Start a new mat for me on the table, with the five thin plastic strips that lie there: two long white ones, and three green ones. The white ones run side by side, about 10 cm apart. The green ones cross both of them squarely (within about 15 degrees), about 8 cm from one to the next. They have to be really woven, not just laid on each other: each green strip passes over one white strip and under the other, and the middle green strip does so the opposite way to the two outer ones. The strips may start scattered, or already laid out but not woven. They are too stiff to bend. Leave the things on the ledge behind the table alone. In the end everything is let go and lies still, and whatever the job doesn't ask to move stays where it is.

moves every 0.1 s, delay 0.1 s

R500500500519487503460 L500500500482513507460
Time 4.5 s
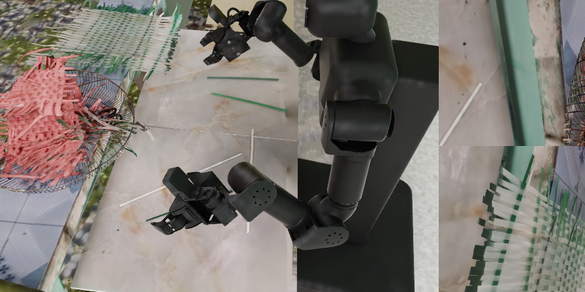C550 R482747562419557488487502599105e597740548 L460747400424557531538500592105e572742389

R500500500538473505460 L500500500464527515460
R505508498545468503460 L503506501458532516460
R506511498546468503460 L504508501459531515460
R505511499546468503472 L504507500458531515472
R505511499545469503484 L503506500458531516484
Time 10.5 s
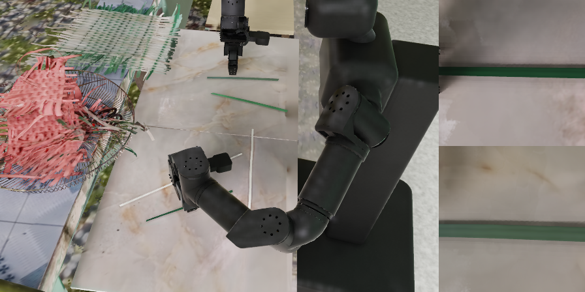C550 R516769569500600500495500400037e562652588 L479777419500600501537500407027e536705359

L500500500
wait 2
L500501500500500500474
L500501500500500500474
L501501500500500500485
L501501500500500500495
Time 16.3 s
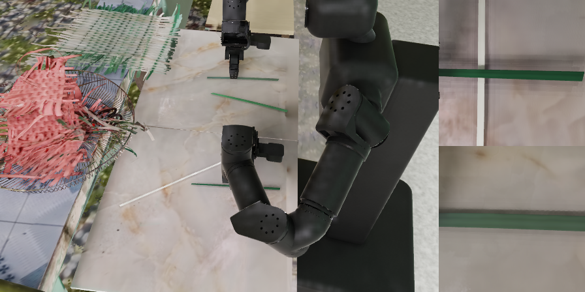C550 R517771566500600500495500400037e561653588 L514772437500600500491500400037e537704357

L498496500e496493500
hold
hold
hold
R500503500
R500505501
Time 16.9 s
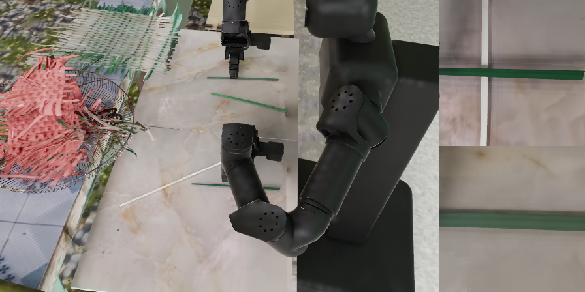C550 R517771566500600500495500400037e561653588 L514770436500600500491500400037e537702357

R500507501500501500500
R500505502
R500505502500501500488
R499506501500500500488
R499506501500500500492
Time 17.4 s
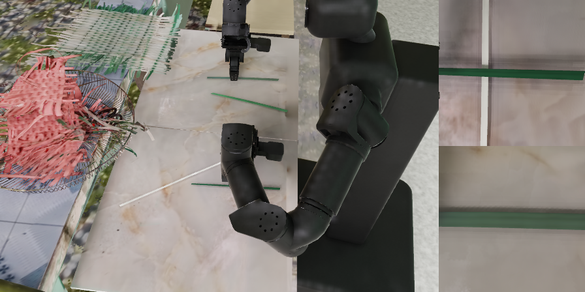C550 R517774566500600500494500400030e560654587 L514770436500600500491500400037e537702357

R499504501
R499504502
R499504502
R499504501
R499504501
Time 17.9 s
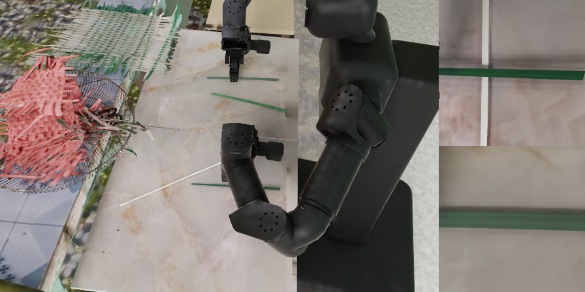C550 R517776566500600500494500400026e559655587 L514770436500600500491500400037e537702357

R499504501
R500500500
R500500500
hold
hold
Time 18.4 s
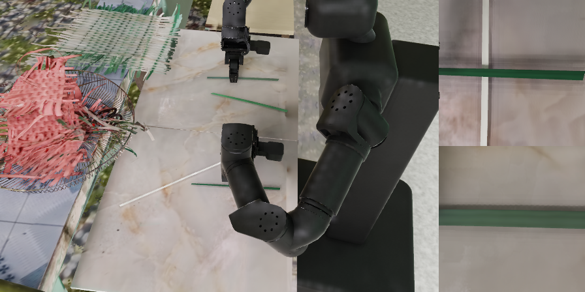C550 R517776566500600500494500400026e559655587 L514770436500600500491500400037e537702357

R500500500500500500474
R500500500500500500474
R500500500500500500485
R500500500500500500489
R500500500500500500489
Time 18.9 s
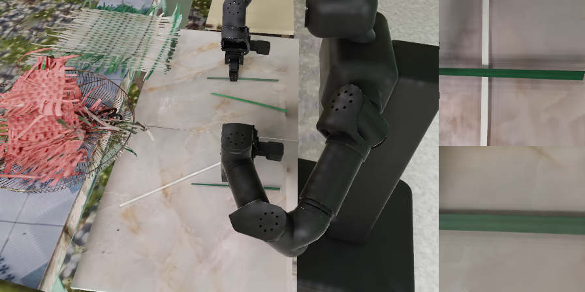C550 R517776566500600500494500400011e559655587 L514770436500600500491500400037e537702357

R500500500500500500489
R500492500
R500484500
R499477501
R499473501
R498482501
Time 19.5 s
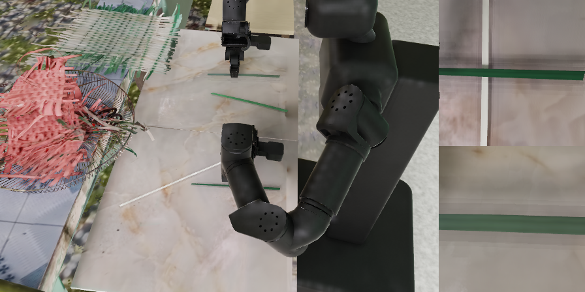C550 R518770566501600500494500400011e562653588 L514770436500600500491500400037e537702357

R498493501
hold
hold
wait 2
R499498487
R498496474
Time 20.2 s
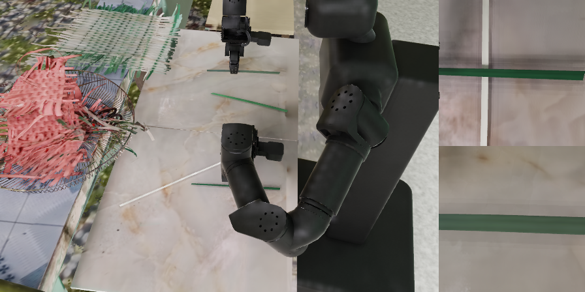C550 R517767565500600500494500400012e563651588 L514770436500600500491500400037e537702357

R496496465
R497497463
R497498463
R497499463
R497500463
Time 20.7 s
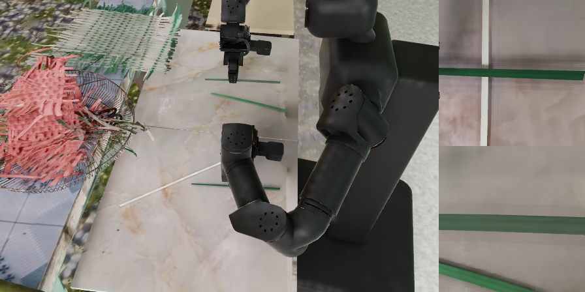C550 R516765549500600500493500400012e557649584 L514770436500600500491500400037e537702357

R498501463500500500490 Le496495500
R498501463 Le496494500
R498501462
R497502463
R497502463
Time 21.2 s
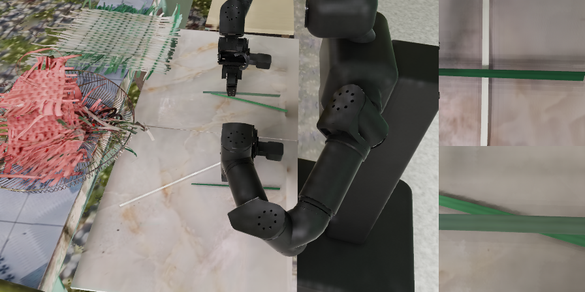C550 R514765531500600501492501400012e547649577 L514770437500600500491500400037e536701357

R498503462
R498503462499500500490
R498503462
R498503462
R498504463
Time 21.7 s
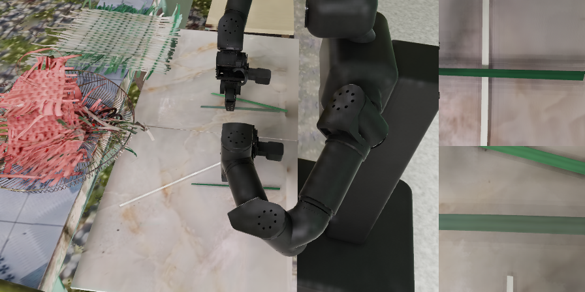C550 R513766513500600500492500400012e537651567 L514770436500600500491500400037e536700357

R497505463500500500490
R496505462 Le497495500
R496505463 Le496494500
R496506463
R496507463
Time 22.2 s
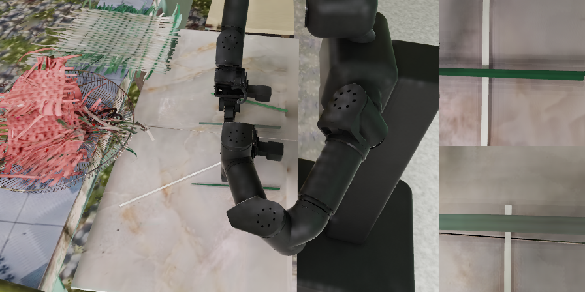C550 R511768495500600501492501400012e529655555 L514770436500600500491500400037e535699357

R496507463500501500490
R496507467
R497507470
R498511483e496522494
R499514493e499525503
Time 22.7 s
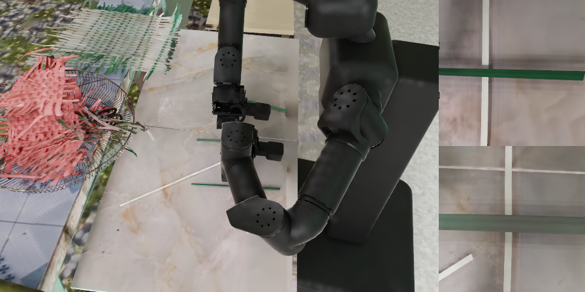C550 R510771480500600501491501400012e523660543 L514770436500600500491500400037e535699357

R501512497
R500508498
R498504499499501500526
R499502498499501500526e501506503
R499501499500500500520
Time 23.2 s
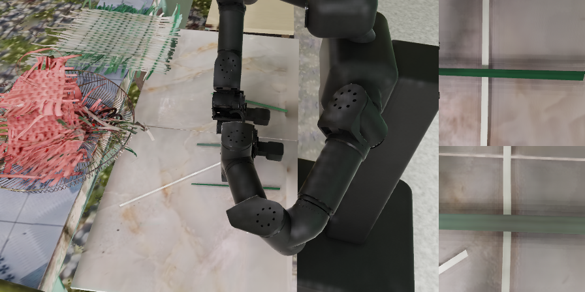C550 R510775479500600501491501400023e523666544 L514770436500600500491500400037e535699357

R499500499500500500506
hold
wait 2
R500489499 L499496505502495495495
R500478499 L497493510504489491495
R505477511499502500500 L490491517504487490500
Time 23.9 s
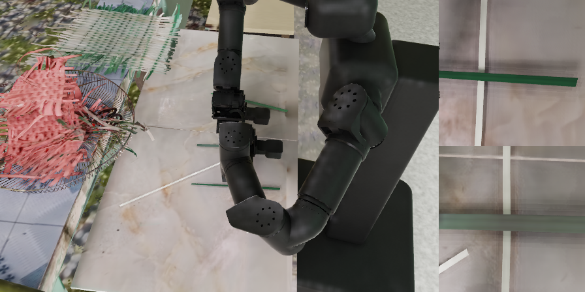C550 R510773479501600501490501400036e524666546 L515769438506600502497502400035e534699357

R510483523499504500500e513490530 L489491522504487489500
R514489531500505500500e516493534 L488494520503489491500
R516492532500504500500 L489497516502491493500
R517493534501504500500 L491498515502492493500
R511495523 L494498509501495496500e493498507
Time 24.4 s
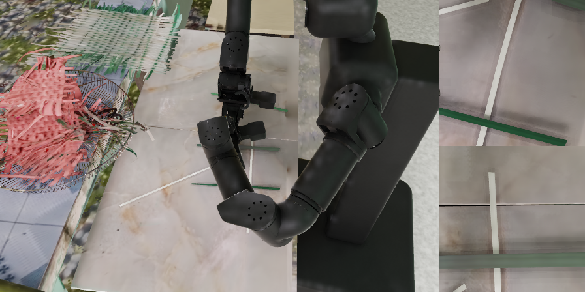C550 R515766491500600500484500401036e530662559 L511767447522597511518507402033e530701363

R512497522500502500500 L494500509501495496500e493498508
R514498529500503500500 L494501513501493493500
R517499535500504499500 L493502516501492492500
R511499522 L494501510501495495500
R512500522500502500500 L495502509500495495500
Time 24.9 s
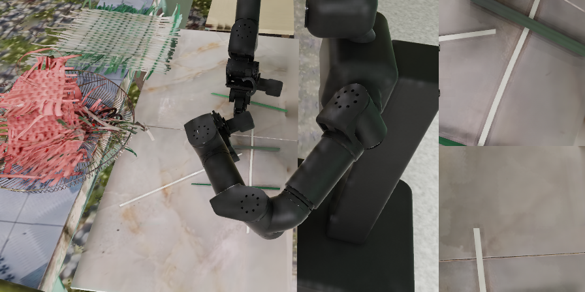C550 R522765504501600500479500402036e539659571 L508767453531594516529507405033e526702368

R515501528500503500500 L495504513500493493500
R519502533500504499500 L494505516501493492500
R512501521 L495503509501495495500
R512503521500502500500 L496504506500495494500
R513505524500502500500 L497504507500494493500
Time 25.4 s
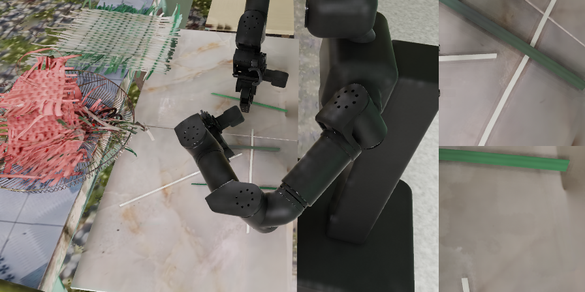C550 R527766517500600500474500403036e549659581 L506768459539590521540504408033e524705373

R515505525500503499500 L497505506500494493500
R511504520500503500500 L497503504500496495500
R507502513 L498502503500497497500
R507503509500502500500 L500501502
R506504509
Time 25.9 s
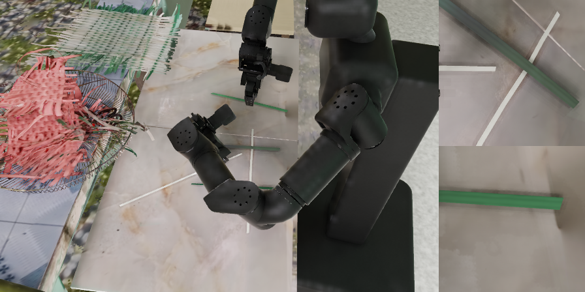C550 R532768526500600501470501404036e559660588 L505770461545586524547500412033e523706376

R506504508 Le496495501
R504503507500501499500 Le496494501
R503502506500502500500
R502502506
R503502505
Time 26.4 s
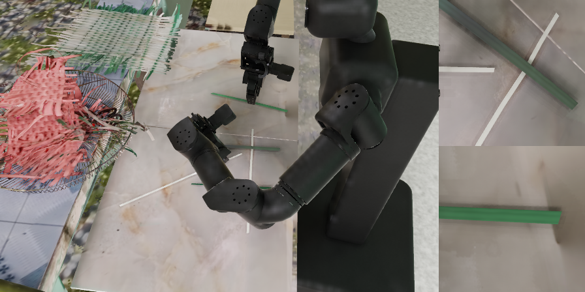C550 R534770530500600501468501405036e562661590 L505770461545586525547501412033e523706376

R504502504499501499500
R503502504
R501501503
hold
hold
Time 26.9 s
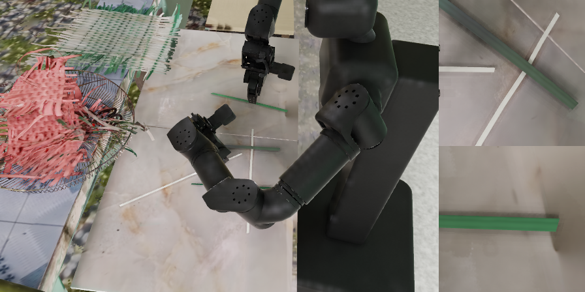C550 R535771532501600500467500406036e565662591 L505770461545586525547500412033e523705376

hold
L499502500
L499505500
L499506501
L501506501
L501506501500501500488
L501507501500501500488
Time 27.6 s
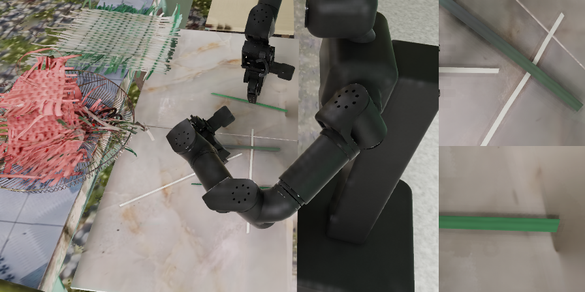C550 R535771532501600500467500406036e565662591 L505772461545586525547501412031e523706376

L501507501500500500492
L501505501
L501504501
L501504501
L501505501
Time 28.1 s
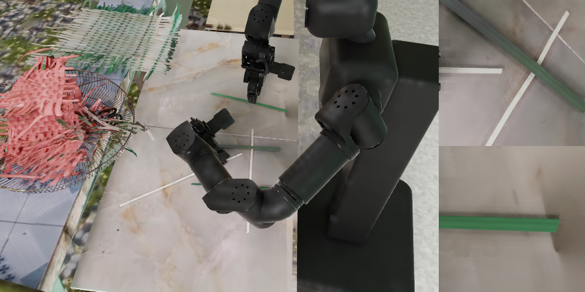C550 R535771532501600500467500406036e565662591 L504774461545586525547501412021e523707377

L501505501
L501504501
L501505501
L500500500
L500500500
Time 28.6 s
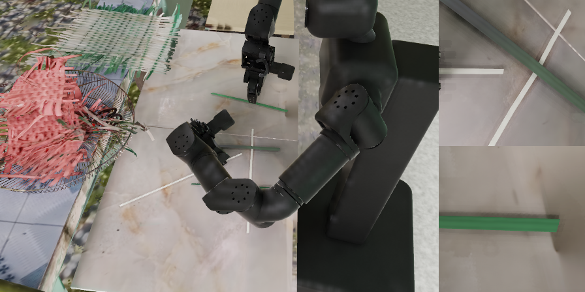C550 R535771532501600500467500406036e565662591 L504775461545586525547501412021e523707377

hold
hold
L500501500500500500480
L500501500500500500480
L501501500500500500489
hold
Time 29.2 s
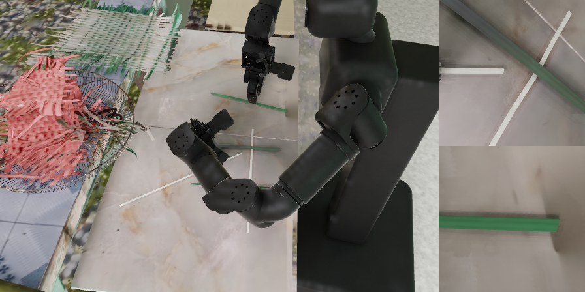C550 R535771532501600500467500406036e565662591 L504775461545586525547501412004e523707377

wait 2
L500493500
L500485500
L499476500
L498471501
L498481501
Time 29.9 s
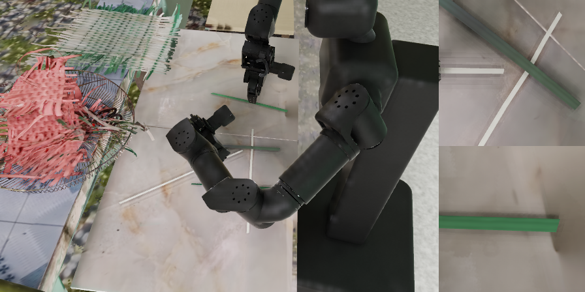C550 R535771532501600500467500406036e565662591 L505769461545586524547500412004e522705376

L499492501
L500498500
hold
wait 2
L500496506499492501497
L500495512498484503497
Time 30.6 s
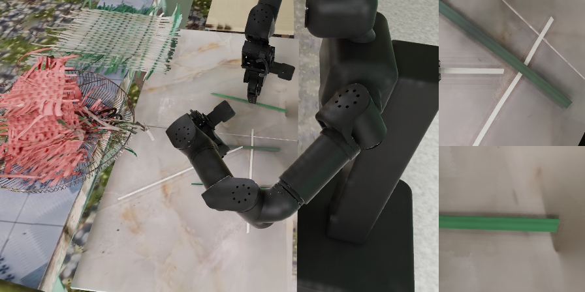C550 R535771532501600500467500406036e565662591 L504766462544586525549500413004e522704375

L503494520498482503497
L505496524498482502497
L505497528499483502497
L506499528500483502497
L505501527501482501497
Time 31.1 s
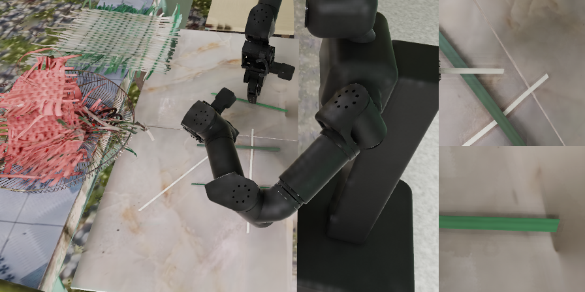C550 R535771532501600500467500406036e565662591 L505765472530589535576500435004e522706377

L505502527501482501497
L505503527501482500497
L506503527502482499497
L505506525503481499497e513528523
L505507525503481499497e517531525
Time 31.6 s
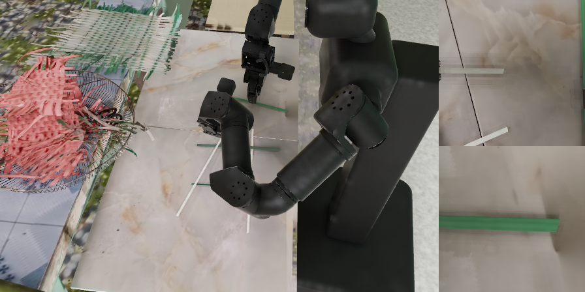C550 R535771532501600500467500406036e565662591 L506767486515589544594501465004e524715387

L504508520504482498497
L503506515505482498497
L501509507503489499497
L502512504501497499497
L498510500
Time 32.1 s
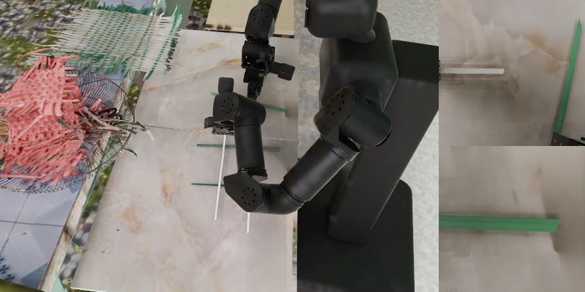C550 R535771532501600500467500406036e565662591 L508771493505586551600500490004e533727395

L499507500
L500503501501500500528
L500501500500500500529
L499500500500500501522
L499500500500500501507
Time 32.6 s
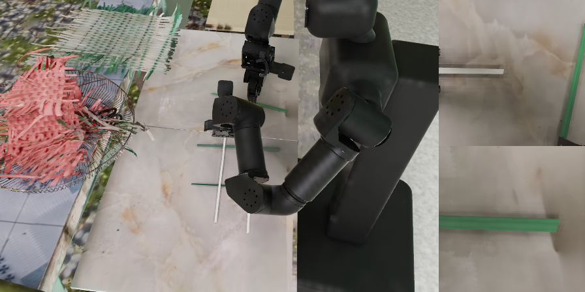C550 R535771532501600500467500406036e565662591 L508774493505586551600500491028e534728395

hold
hold
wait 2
L500489500
L500478500
L499482501
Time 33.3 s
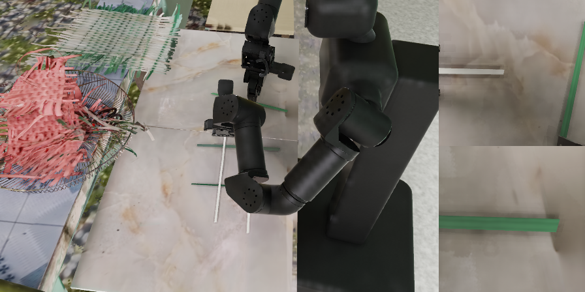C550 R535771532501600500467500406036e565662591 L508771493504586551600500491032e533728395

L499492502
hold
hold
hold
hold
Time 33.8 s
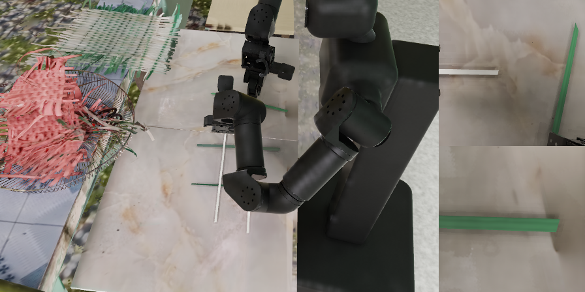C550 R535771532501600500467500406036e565662591 L508768493504586551600501491032e532727396

hold
R498502501
R496504502500501500500
R496504502
R496504502
R495505502501501500500
R496504502
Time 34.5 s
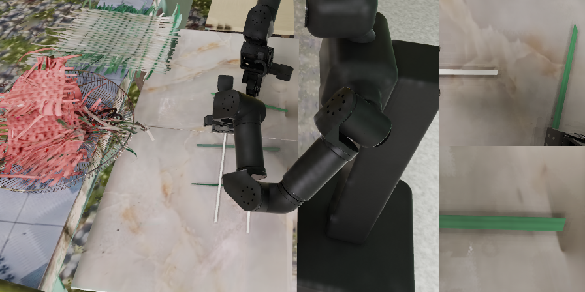C550 R534772532501600500466500406036e563662590 L508768493504586551600500491032e532727396

R498505501500501500489
R498507501500501501489
R499508501500500500492
R500505501
R500504501
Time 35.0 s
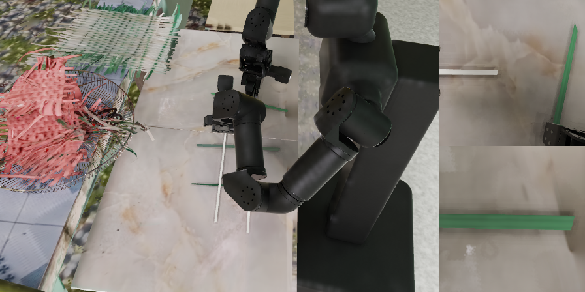C550 R533774533500600500466500406026e562663590 L508768493504586551600500491032e532727396

R500504501
R499505501
R499505501
R499505501
R499504500
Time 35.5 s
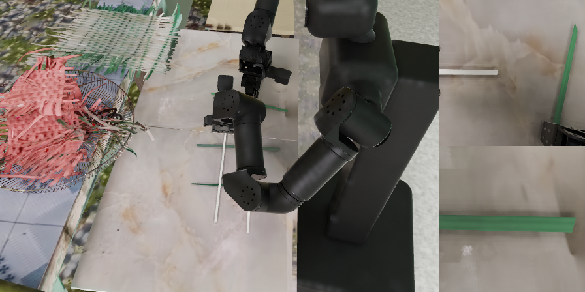C550 R533776533501600500466500406026e561663589 L508768493504586551600500491032e532727396

R499504501
R500500500
hold
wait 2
R500501500500500500475
R500500500500500500475
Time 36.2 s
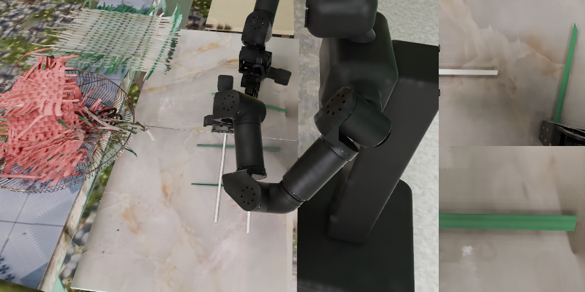C550 R533776532501600500466500406020e560663589 L508768493504586551600500491032e532727396

R500501501500500500485
R500501501500500500490
R500501501500500500490
R500501501500500500490
R500493501
R500485501
R499476499
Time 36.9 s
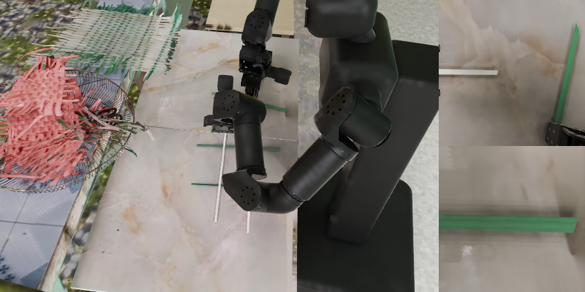C550 R533775533501600500466500406010e562663589 L508768493504586551600500491032e532727396

R498472498
R497482498
R497493498
R499498499
hold
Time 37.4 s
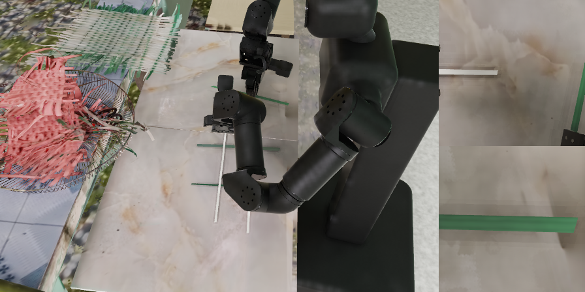C550 R533767533501600500466500406010e565660591 L508768493504586551600500491032e531726395

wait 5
R492498488500498502490 L502497488498500500500
R485497476501496504490 L505493476496500500500
R483496468500496504490 L505493469496500501500
R484497466500496502490 L506494468497500501500
R482497467500496503490 L507496467497500500500
R487499479500498502490 L505497479
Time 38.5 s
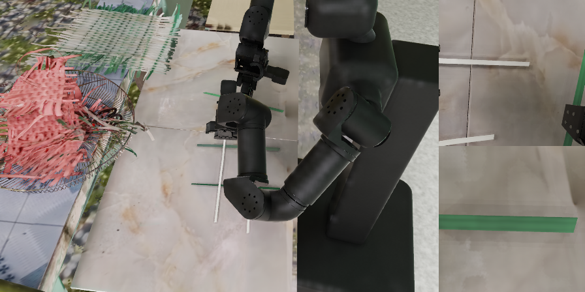C550 R526765520495600500471499404010e553659584 L510765480504589546600500491032e531723386

R487499479500498502490 L504498479498500500500
R483498473501498503490 L506499472497500500500
R480497467501497503490 L506499466496500501500
R487498478 L505499479
R486498479500498502490 L505499479498500500500
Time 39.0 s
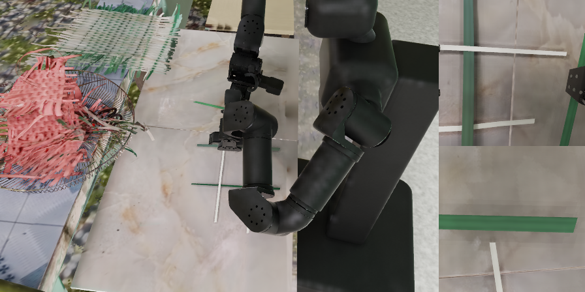C550 R518764507491600501475499403010e541658574 L513764467503591542600501491032e534719375

R483498474500498503490 L506500471497500500500
R480497467500497504490 L506500466497500500500
R487498478 L505500479
R487498478500499502490 L504500479498500500500
R483498473501499502490 L506501472497500500500
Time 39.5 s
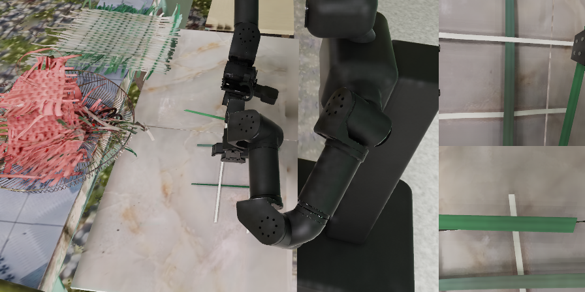C550 R511762496487599501479498402010e533659564 L515764454504592538600500491032e539715365

R480497467501497503490 L506502467496500501500
R486498478500498502490 L505501479
R487498478500498502490 L505501479498500500500
R483498473500498503490 L506502472498500500500
R480496467500497503490 L506503467497500500500
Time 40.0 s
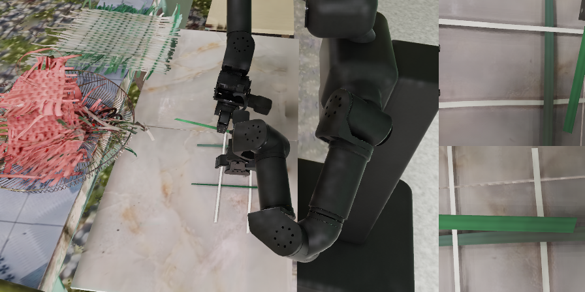C550 R504761483483598502483499402011e527660553 L518764441503594534600500491032e546709355

R487498479 L504502479
R487498478500499502490 L504503479498500500500
R484498472501498503490 L506504472497500501500
R481496466501497503490 L506505466496499501500
R487498478e495513485 L504503478
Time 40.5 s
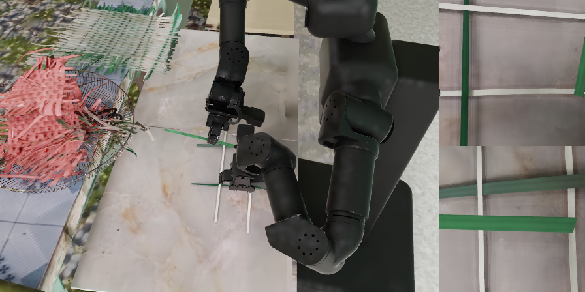C550 R496759470478598502487500401011e523661541 L521766427503596529600500491032e555699345

R490499483500499502490e497516492 L503504478498500500500
R492500483500499502490 L504506474497500500500
R492499483500498502490 L504506473496499500500
R492499487 L504505479
R495500491e499514498 L502503486
